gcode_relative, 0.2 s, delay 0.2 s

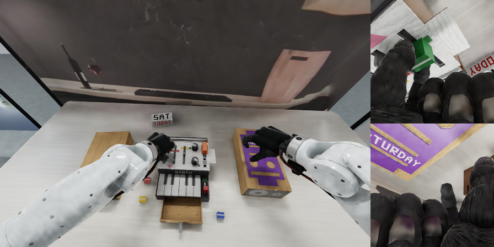R 449 -238 149, -4 42 -91, -100 -9 0, 37, tips -10 -117 186, -13 -171 185, -4 -125 121, 9 -128 111, 20 -126 100. L 467 64 94, -5 -35 -94, 100 -6 -3, 15, tips 7 127 183, 0 161 181, 1 124 124, 13 124 111, 23 124 101. Camera 162 -14 613, 67 1 -74, 1 -100 -1

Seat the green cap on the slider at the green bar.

T1 G91 G1 X-32.5 Y22.5 Z-22.5 A-0.5 B-0.2 C-1.7 S35.8
T2 G91 G1 X1.2 Y-0.5 Z2.7 A0.0 B-0.2 C-0.3 S35.3
